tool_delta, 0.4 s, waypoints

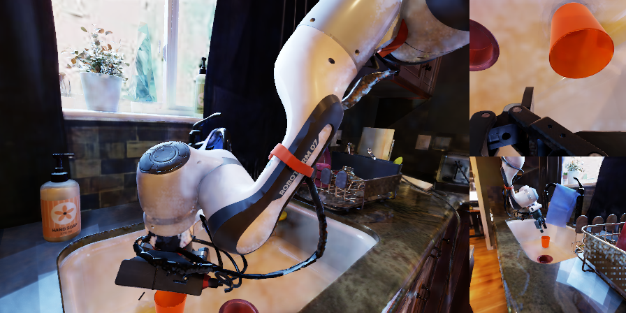R -105 370 466, -3 90 44, -100 -5 3, 88. Camera 516, 1 18 98, 100 -8 0

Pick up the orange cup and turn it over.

R490508516503496493500
